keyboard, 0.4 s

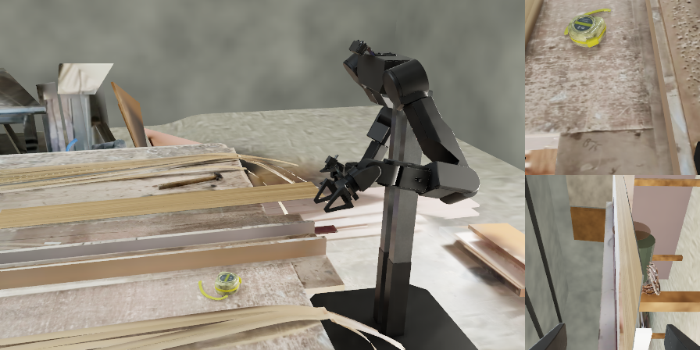R 259 784 2119, -90 1 -44, 1 100 1, 53. L 175 600 1398, -81 54 -23, -19 14 97, 99. Base. Camera 803, 0 34 94, 100 0 0

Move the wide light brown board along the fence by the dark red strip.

R> a47 f15 s23 x17
